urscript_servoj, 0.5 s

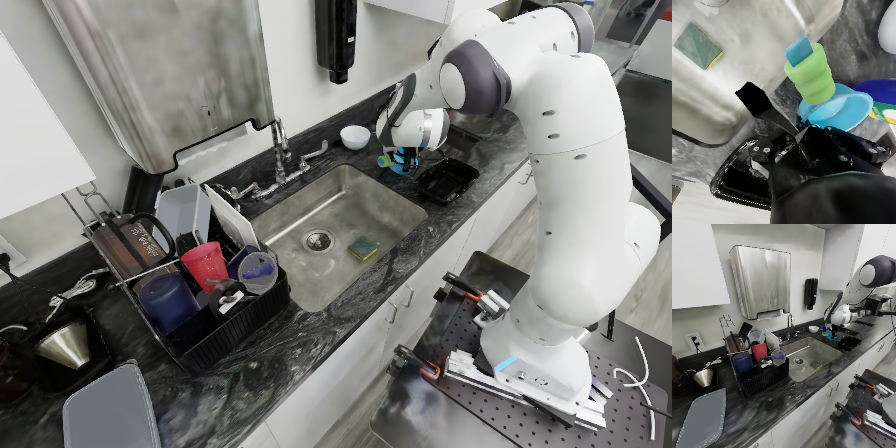R joints -13 36 -24 -116 27 160 87, 505 -407 52, 14 -18 -97, 57 -79 23, 6. Camera 123 495 782, 41 -54 -73, -80 -60 0
servoj([-0.2265, 0.6266, -0.4124, -2.0311, 0.4668, 2.7953, 1.5252])
rq_move(239)

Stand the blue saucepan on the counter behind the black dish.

servoj([0.1280, 0.8192, -0.7383, -1.9067, 0.1811, 2.5839, 1.8691])
rq_move(255)
